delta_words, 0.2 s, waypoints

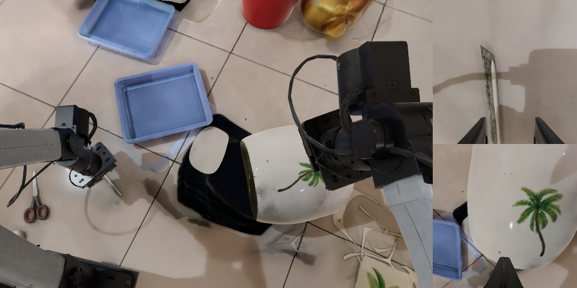R 167 447 128, 1 97 23, 34 21 -92, 0. L -298 725 151, 1 100 0, 74 -1 67, 35. Camera 773, 0 95 30, 100 0 0

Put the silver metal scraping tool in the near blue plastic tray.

R right 0 tipaway 0 L left 2 down 1 near 5 tipnear 1 open 1
